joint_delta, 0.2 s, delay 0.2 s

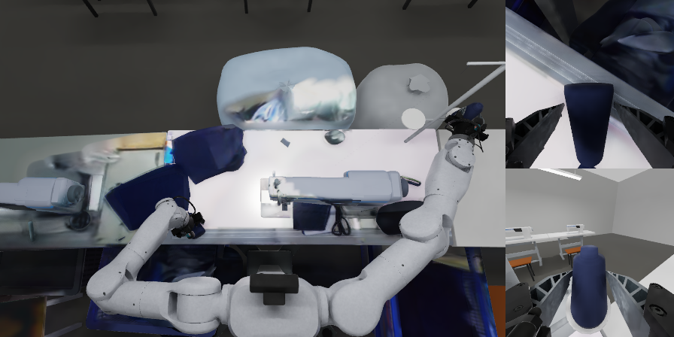R joints -2 -38 -51 -26 139 -8 2, 622 -720 342, 81 -53 -23, -55 -84 0, 49. L joints 86 -13 -48 -102 30 -34 -56, 225 336 30, -15 -18 -97, -56 83 -7, 77. Camera 145 18 1352, 26 5 -97, 1 -100 -5

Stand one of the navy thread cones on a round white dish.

R500500500500500501500516 L500499500500497503499469
